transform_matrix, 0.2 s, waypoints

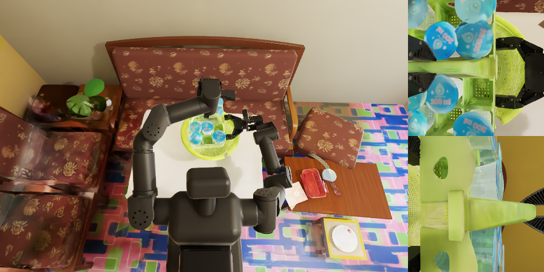R 507 -52 219, -7 97 -23, 100 7 -1, 108. L 506 6 359, 2 6 -100, -100 -6 -2, 18. Camera -119 1 1333, 46 1 -89, 3 -100 0
right matrix: -0.006 0.998 -0.069 0.507 0.229 0.069 0.971 -0.052 0.974 -0.010 -0.228 0.219; gripper: 0.108
left matrix: 0.064 -0.998 0.015 0.506 -0.996 -0.063 0.058 0.006 -0.056 -0.019 -0.998 0.359; gripper: 0.018

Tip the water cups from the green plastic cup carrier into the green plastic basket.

right matrix: -0.014 0.998 -0.067 0.511 0.261 0.068 0.963 -0.088 0.965 -0.004 -0.261 0.243
left matrix: 0.063 -0.998 0.011 0.505 -0.989 -0.064 -0.133 -0.008 0.134 -0.003 -0.991 0.357; gripper: 0.000
